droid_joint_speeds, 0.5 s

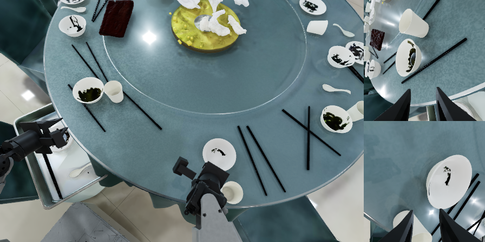R joints -48 -64 59 115 18 -44 61, 576 -256 98, 47 4 -88, 88 4 47, 32. L joints -19 12 -7 -142 -78 47 60, 431 221 113, 81 12 -57, -42 -55 -72, 32. Camera 421 -213 737, 36 19 -91, 57 -82 5

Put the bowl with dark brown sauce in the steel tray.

[0.00, 0.00, 0.00, 0.00, 0.00, 0.00, 0.00, 0.63, 0.41, -0.27, 0.27, 0.29, -0.08, -0.07, 0.64, 0.64]
